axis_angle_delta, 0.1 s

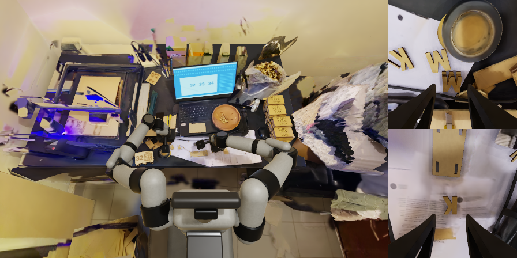R 393 -75 41, 1 0 -100, 98 21 1, 36. L 433 198 38, 0 1 -100, -6 100 1, 39. Camera -106 21 1218, 47 2 -88, 3 -100 -1

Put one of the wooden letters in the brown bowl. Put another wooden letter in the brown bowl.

right position: -0.3 0.2 -1.8; rotation: 0.56 0.81 -0.16 0.4; gripper: 3.7
left position: 0.7 0.0 -1.4; rotation: -0.23 0.34 -0.91 0.4; gripper: 4.1
